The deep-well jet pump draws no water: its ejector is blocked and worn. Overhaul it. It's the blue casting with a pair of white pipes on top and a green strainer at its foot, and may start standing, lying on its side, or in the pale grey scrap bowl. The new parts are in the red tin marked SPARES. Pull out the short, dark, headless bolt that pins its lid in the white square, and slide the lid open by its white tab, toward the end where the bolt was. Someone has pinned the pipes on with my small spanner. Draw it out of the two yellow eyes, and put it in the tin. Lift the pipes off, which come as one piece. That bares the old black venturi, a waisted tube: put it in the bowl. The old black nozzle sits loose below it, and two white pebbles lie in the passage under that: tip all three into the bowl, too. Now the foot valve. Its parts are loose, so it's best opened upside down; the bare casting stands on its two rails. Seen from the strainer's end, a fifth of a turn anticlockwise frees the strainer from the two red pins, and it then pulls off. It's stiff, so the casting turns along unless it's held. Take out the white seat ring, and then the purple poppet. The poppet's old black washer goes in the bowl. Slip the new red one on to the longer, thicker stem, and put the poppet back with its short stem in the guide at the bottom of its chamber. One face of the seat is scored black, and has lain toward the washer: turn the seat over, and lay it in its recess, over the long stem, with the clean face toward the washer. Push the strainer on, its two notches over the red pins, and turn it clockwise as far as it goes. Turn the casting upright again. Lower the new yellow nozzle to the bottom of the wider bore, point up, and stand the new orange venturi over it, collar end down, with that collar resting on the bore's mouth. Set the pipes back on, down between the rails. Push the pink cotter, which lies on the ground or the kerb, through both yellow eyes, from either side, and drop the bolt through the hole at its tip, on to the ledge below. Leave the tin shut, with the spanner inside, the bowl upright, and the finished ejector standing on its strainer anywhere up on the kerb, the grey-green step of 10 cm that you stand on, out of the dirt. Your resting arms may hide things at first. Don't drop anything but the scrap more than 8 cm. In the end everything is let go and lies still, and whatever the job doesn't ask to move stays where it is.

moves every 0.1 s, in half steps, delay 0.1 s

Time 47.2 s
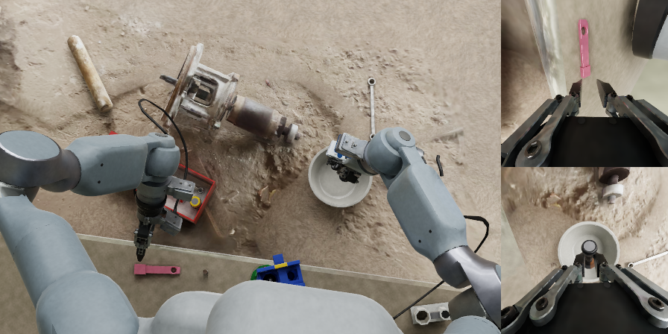C579 R563862320480598508535499594017e606753235 L441849264478574437495434425027e414718287

R506558497
R506534497500502498528e476510503
R506512497500502498528e488506497
R502500500500502500524
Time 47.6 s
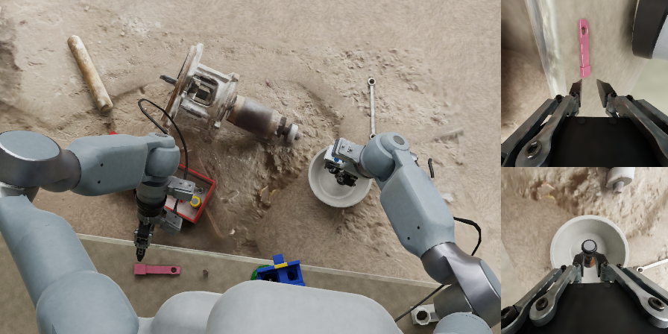C579 R564870320481598508535499594028e601755237 L441849264478574437495434425027e414718287

R502500500500500500508
hold
hold
hold
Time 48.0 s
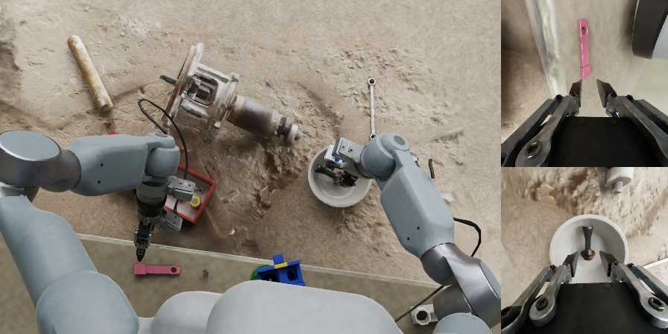C579 R564870320481598509536499593043e601755237 L441849264478574437495434425027e414718287

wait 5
R502476500
R504450498
R499426490501496506512
R491414479501492510512
R475424441503484522509
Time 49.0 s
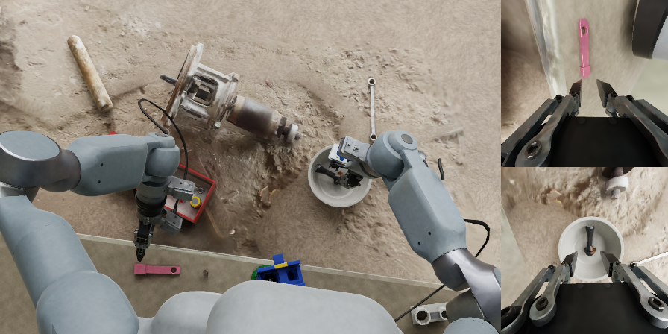C579 R565860318479597507534501594049e607753232 L441849264477574437495434425027e414718287

R455436411504478532500
R454450387502476536500e544486402
R452448389504474536500e539482411
R456446390504474536500
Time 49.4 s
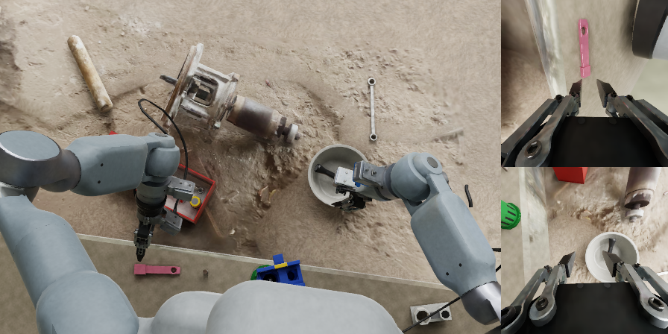C579 R557848300457590504519504598055e618750217 L441849264477574437495434425027e414718287

R456446390502474536500
R456448390502476536500
R456450389502476534500
R458450386502474534500
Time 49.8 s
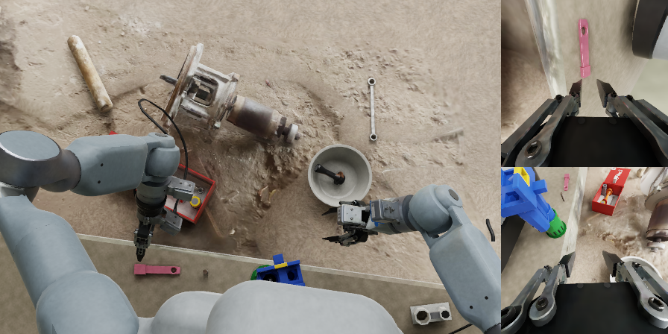C579 R548837278435576496499504600055e625744204 L441849264477574437495434425027e414718287

R456448389502474536500
R465458408500480530500
R471466425499484522500
R483482460501490512500
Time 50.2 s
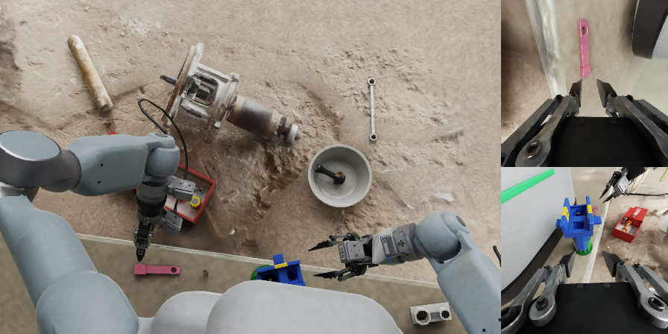C579 R540828258421559485482500598055e628740196 L441849264477574437495434425027e414718287

R494494485
hold
hold
hold
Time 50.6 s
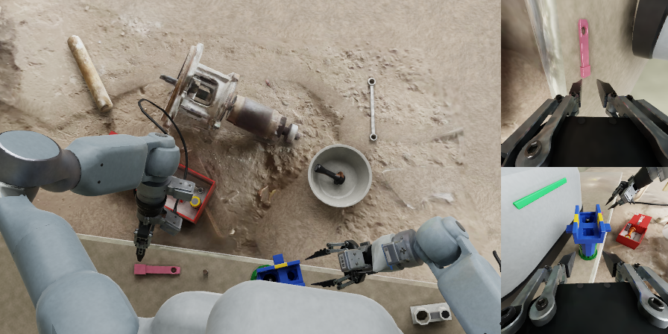C579 R539826255419557483479499598055e628740195 L441849264477574437495434425027e414718287

hold
R477514497
R457528493498502500500
R442538487
R444542487
R456532489
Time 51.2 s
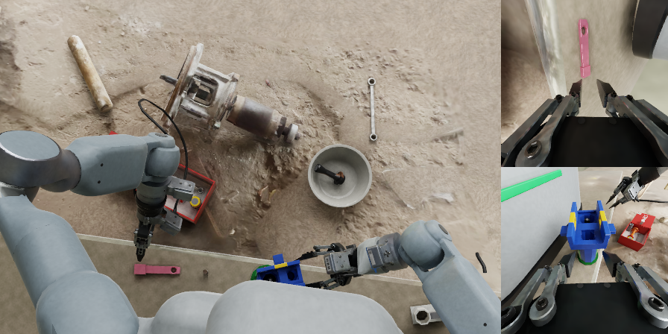C579 R531832253419557483479500598055e624743195 L441849264477574437495434425027e414718287

R471522493
R486514500
R492508499
R498504502500502500460
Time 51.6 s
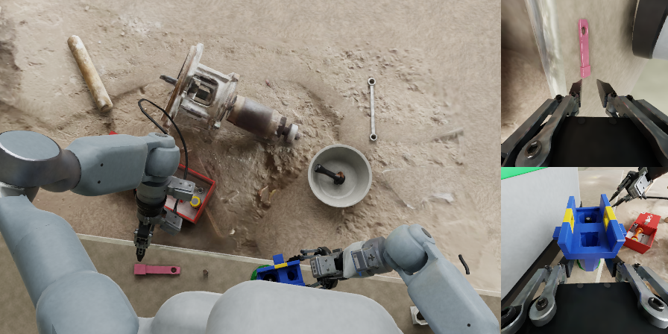C579 R525835252419556483479500598055e620747195 L441849264477574437495434425027e414718287

R500502502500502500460
R500502500500500500460
R500502500500500500467
R500502500500500500467
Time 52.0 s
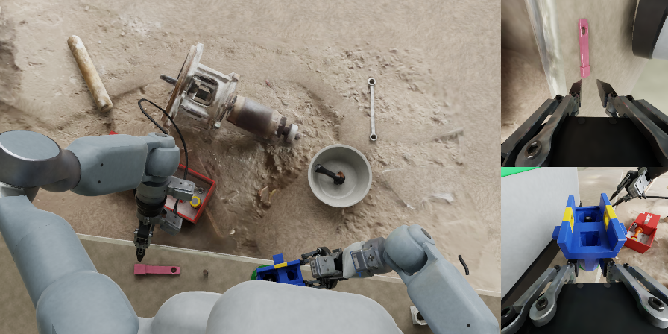C579 R525836252419556483480500598034e620747195 L441849264477574437495434425027e413718287

R500502500500500500467
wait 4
R500480500 L515488524513508492540
R500458500 L528474549529516486540
R507428525491508505490 L549454573542522479530
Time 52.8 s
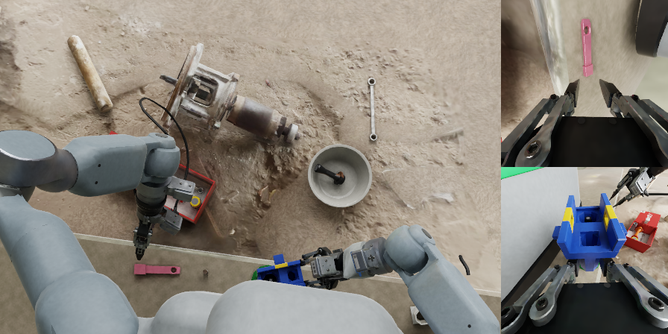C579 R526835252419557483480500598034e620746195 L441849265477576440493437423037e412717286

R512408551481516512490 L563444583549528474510
R530414577474522515490 L569440586551530474500
R539426586470526516490 L570438582549530474500
R541432592467528514490 L569438582549532474500
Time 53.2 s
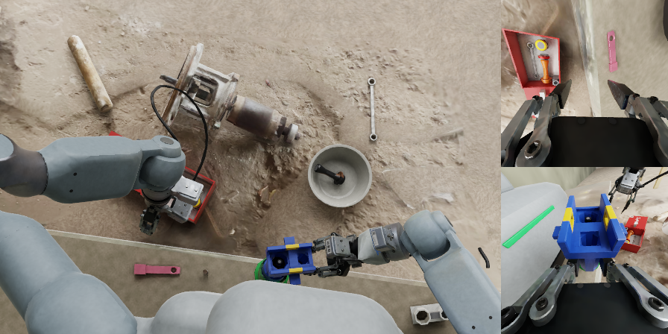C579 R529821258415549483489514598034e624744196 L450840283482595474470469410067e402705283

R543432589467526514490e521488544 L563440583551530474500
R543430589468526516490e526482547 L562442577551530474500
R545434587467526514490 L559444571549530474500
R540434584466526516490 L560446563547532474500e463494448
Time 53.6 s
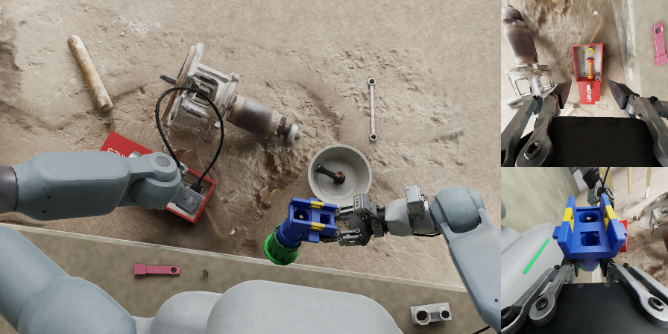C579 R539806277407535491507541591034e627742205 L464826305501598519446517417067e393697275

R541428586466526516490 L558448559547532476500e465500448
R538434580471524514490e520480530 L558452549545532474500
R533440571475522513490e523476527 L558454545545534474500
R519468538487510508490 L551460538545534474500
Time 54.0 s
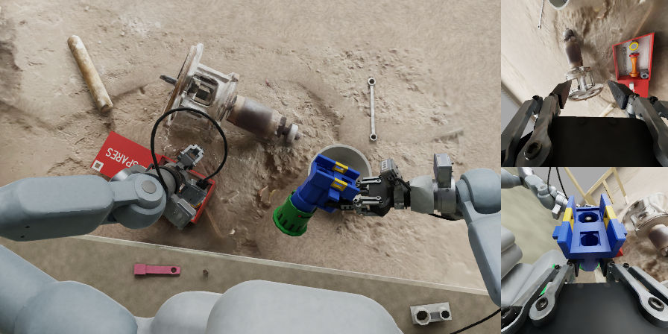C579 R546795291403526500516560578034e629740209 L476815317523585546436550441067e387696267

R503484512 L549464534543534475500
R496490500 L544468529543534477500
R496488500e515484508 L544468529544534479500e503530492
R496488500e517480510 L547474520542536479500e510540499
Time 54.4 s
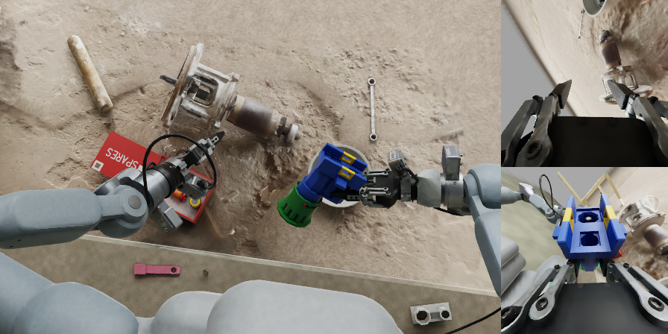C579 R548792296403523504519565573034e631738211 L490803326556555562440578485067e386698264

R498490502 L548470526543536477500
R496488502 L550472516541538477500
R497488504 L549474508540540479500
R496488502 L553476489538546483500
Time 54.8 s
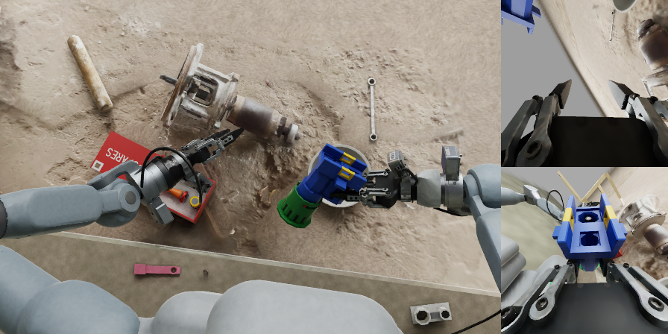C579 R548793296403524503518565573034e633736213 L500796328577527557454586521067e389704266

R496488502e513484508 L556478479537548485500
R496488502e515482510 L558480463533552488500e540540529
R498490502 L561480452531554490500e542536533
R496488502 L560482446527554491500
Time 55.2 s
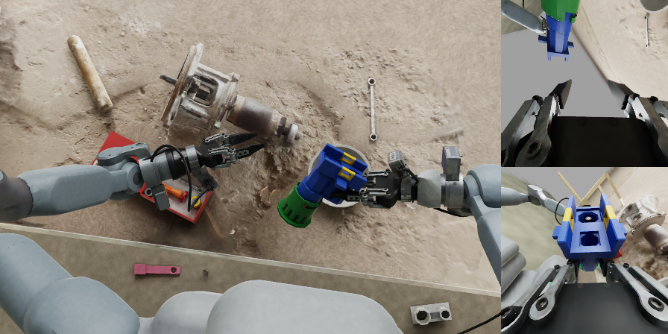C579 R548793295403524503518565573034e635734214 L514789319597502524483579559067e398713274

R497486504 L565482436527556493500
R497486504 L556484447524548495500
R497488504 L545488456518538496500
R497488504e509488507 L524494479510520499500
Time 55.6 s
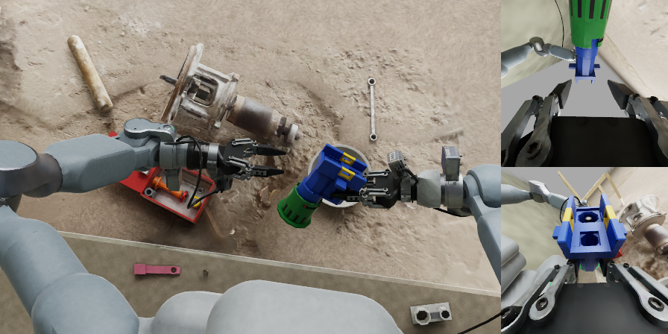C579 R548793295403524503518565573034e635734214 L526785306599496487513567573067e407717282

R497488504e509488507 L507500495502506500500
R498488502 L498504500
R496488502
R497488504
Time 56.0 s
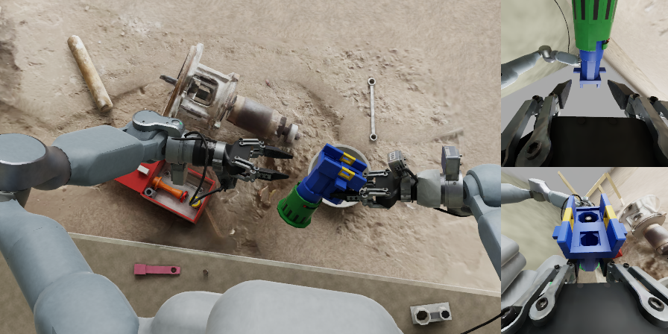C579 R549793296403524503518565573034e636733215 L528785305598496481517565574067e410717284

R496486502
R496486502
R494486503
R494486503
R494486503
R494488503
R494488503
R496490502
R496490502
R496490502 L528506495
R498492502 L553512487
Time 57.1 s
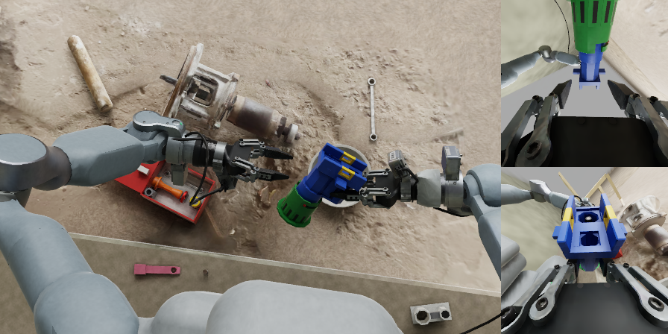C579 R548792296403523503518565573034e636733215 L529785305598496481517565574067e411718285

R498496502 L574508479
L576504479
L562498482
L543496489
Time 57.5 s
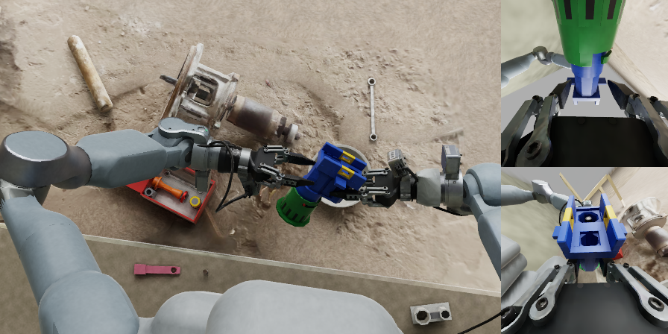C579 R548791296403523503518565574034e636733215 L542787301598496481517566574067e417721287

L522498497
L512496497
L506496499
L504496500
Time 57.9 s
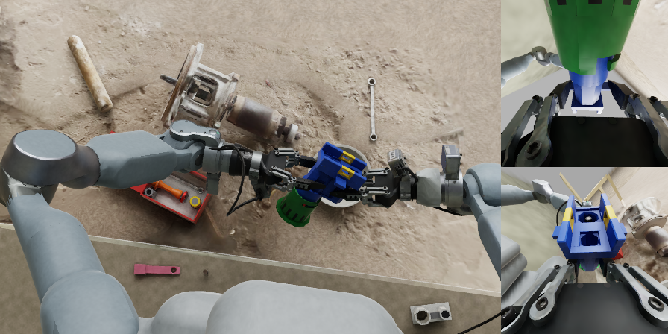C579 R548791296403523503518565574034e636733215 L546787300598496481517566573067e419722288

L502498502502502500460
L502498502502502500460
L500498504500500500460
L499500506500498500460
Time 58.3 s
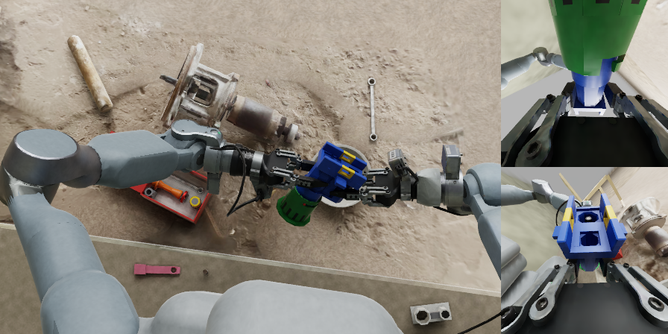C579 R548791296403523504518565574034e636733215 L547787300598495480518565573044e420722288

L501500506500498500460
L500500504500498500460
L499500504
L499500504
L501500506
L501500506
L499500506
L499500506
L501500506
L501500506
L499500506
L499500506
L501500506
L501500506
L499500506
L499500506
L501500506
L501500506
L499500506
R500498500500500500522 L499500506
R500498500500500500522 L501500506
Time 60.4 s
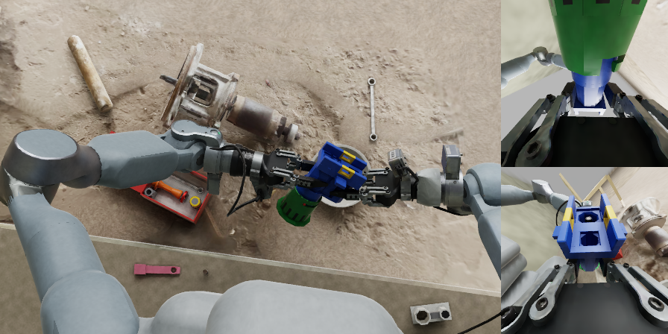C579 R548791296403523503518565574034e636733215 L547787300598495480518566573044e420722288

R500500500500500500520 L501500506
R506510503500502496507 L500496504
R508512503 L500494502
R508512503 L500494502
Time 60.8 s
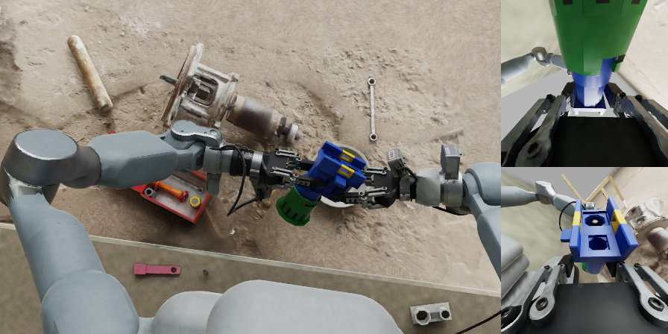C579 R547790296402521503516565574055e636733215 L547787300598496480517566573044e420722288

R508512503 L500494502
R509512505 L500494502
R529508505 L472508503
R549502502 L442520503500498502490
R563500504 L467564510492486515490
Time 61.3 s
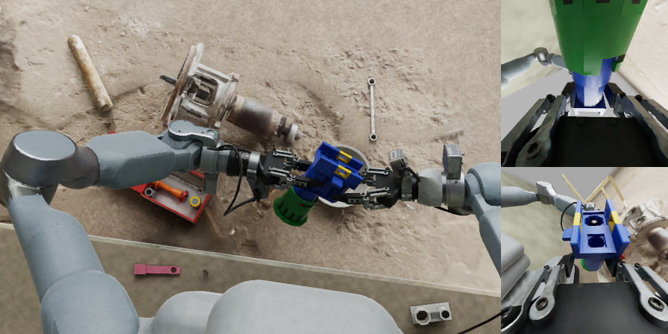C579 R549789295402521502516565574055e636732215 L543788300598496480518566573044e419723287

R565498502 L509598511485476524490
R567500504 L538606497481474525490
R567498504e519470506 L540606495481474525490
R565500504e521468507 L538602497481474525490
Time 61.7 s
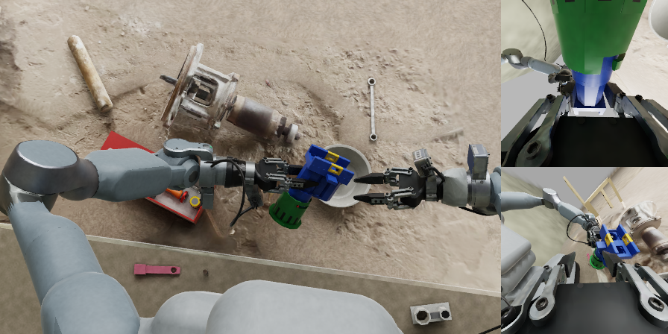C579 R560786295402521503516565574055e639728214 L544808303599512497493573568044e419727284

R564504500 L540602499481476525490e530548478
R540508501 L540604499483476524490e535550476
R521510504 L541602505483472522490
R508510501 L541600505483472522490
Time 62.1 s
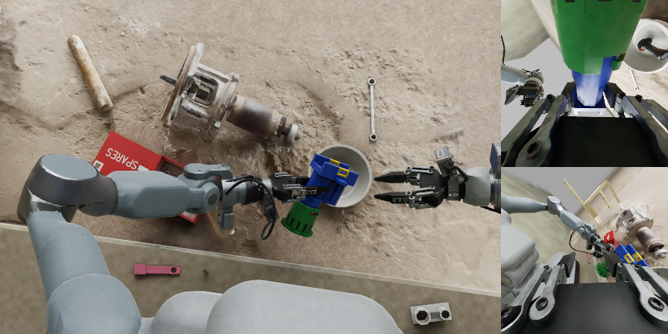C579 R569785295402522503517565574055e642723215 L550828304595529511470577556044e424734281

R506512501e507486509 L541602503483474524490
R506512501e509482511 L537590504485476522490
R508514501 L533578506486480520490
R508512501 L521542506493488509490
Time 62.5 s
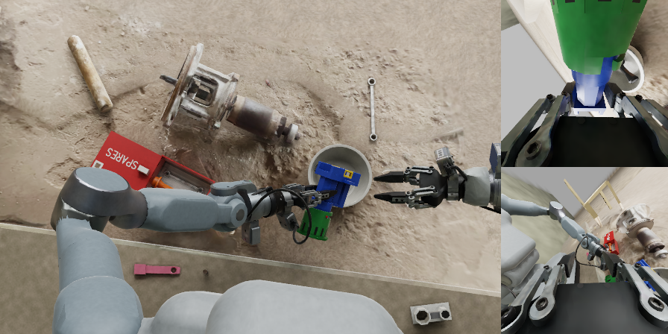C579 R569784295402521503516565574055e643722216 L558851305584549525445575536044e436744278

R510512501 L509510505
R510512501 L501498506
R508512501 L502496504
R508512501 L504494503
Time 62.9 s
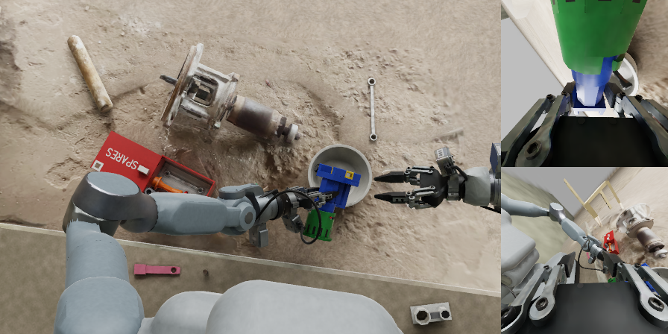C579 R569784295402521503516565574055e643721217 L559855305581552527442574533044e440746276

R508512501 L504494503
R506510501 L504496503
R504506500 L504496501
hold
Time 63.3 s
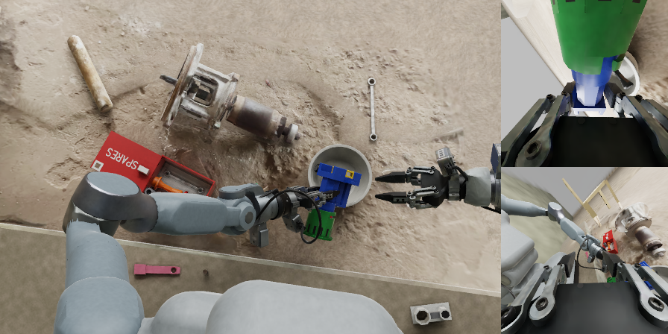C579 R570785295403522503518565574055e643721217 L559854305581551527442575533044e440746276

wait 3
L506496499491494509490
L510494499482488516490
L520482496474484517490
L520482496472480520490
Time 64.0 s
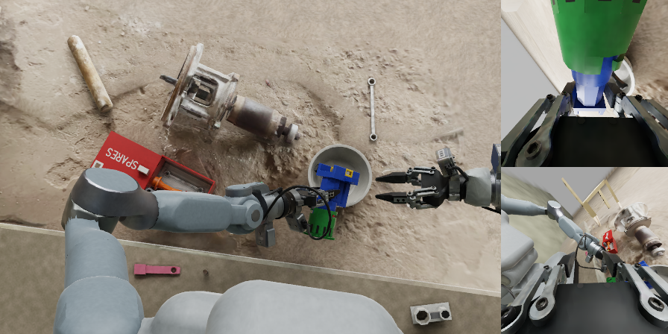C579 R570786295403523504518565574055e643721216 L560855306575561527434572522044e440745278

L520480496470480518490
L524478495470482516490
L524478501467484514490
L521480506465482512490
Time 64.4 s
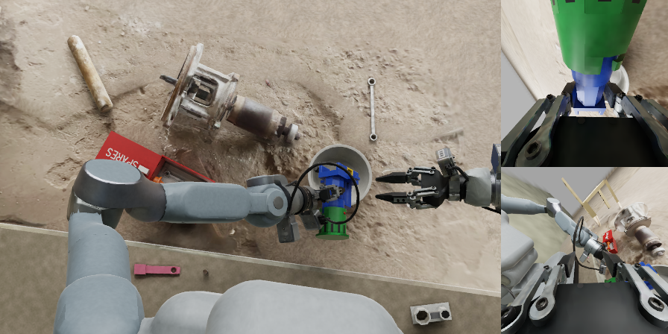C579 R570786295403523504518565574055e643721216 L562853305561576522423563495044e442743282

L518482512467482510490
L516484514465482510490
L512488517465482506490
L513488523464482502490e526508499
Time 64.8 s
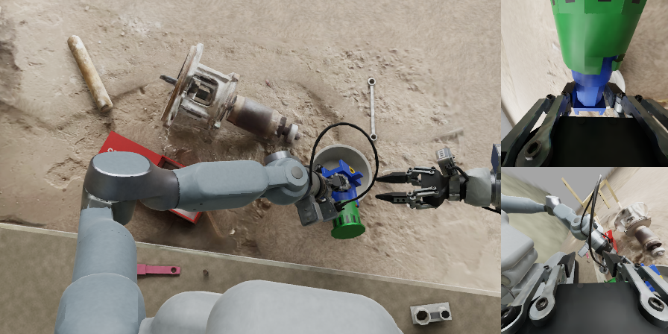C579 R570786295403523504518565574055e643721216 L566850305553585508420552470044e448742284

L505496524464480500490e523510493
L503500522464478498490
L500504518463480496490
L498506520463480492490
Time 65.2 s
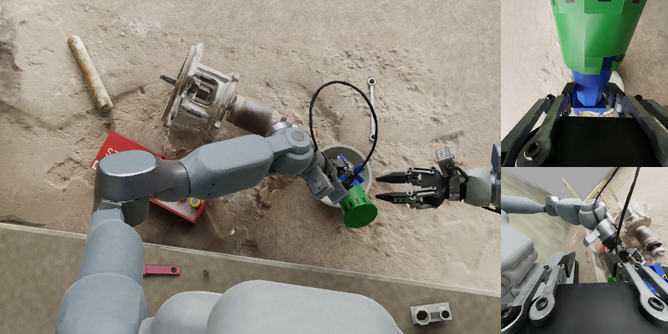C579 R570786295403523504518565574055e643721216 L568848309553584492427542446044e453743284

L496508521467480492490
L492512519471480493490
L495508509483490496490
L496506502494498501490
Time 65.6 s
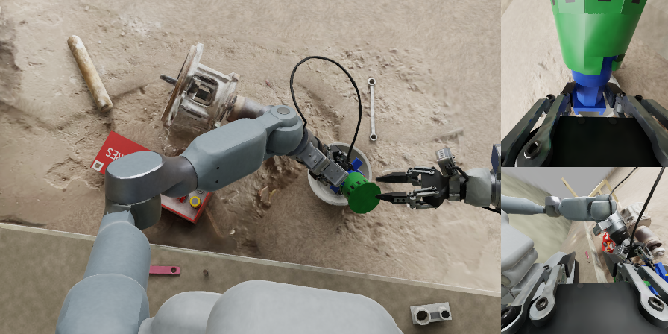C579 R570786295403523504518565574055e643721216 L568848312559579483436533430044e457744283

L500502496
L503498496
hold
hold
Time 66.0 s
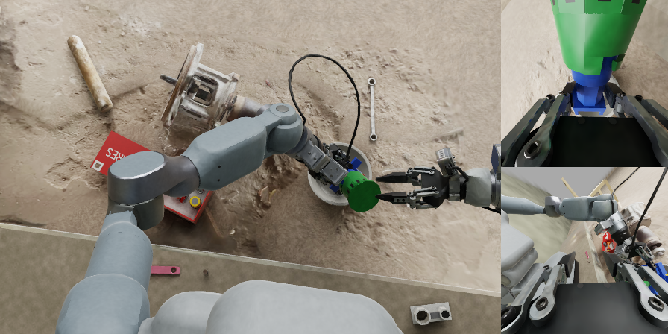C579 R570786295403523504518565574055e643721216 L568849313559579481437531429044e457744283

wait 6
L487486475494500497490
L476470453487500494490
L465458430483500492490
L466450418481502490490
L467444411478502489490
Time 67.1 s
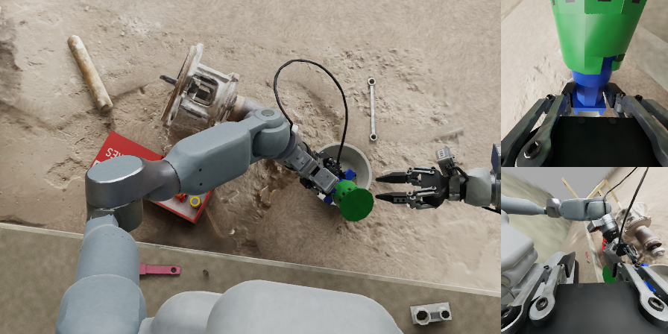C579 R570786295403523504518565574055e643721216 L562843303562574474438526426044e447745281

L467446413478502489490
L463458410476502489490
L462468406476502489490
L458486402476502489490
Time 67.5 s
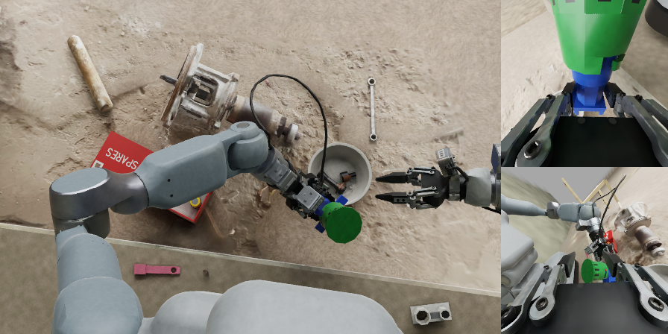C579 R570786295403523504518565574055e643721216 L554833286567564462439519423044e433745275

L456496401474502489490e457516445
L454514403475500491490e469522441
L456526405475500491490
L454536407475500491490
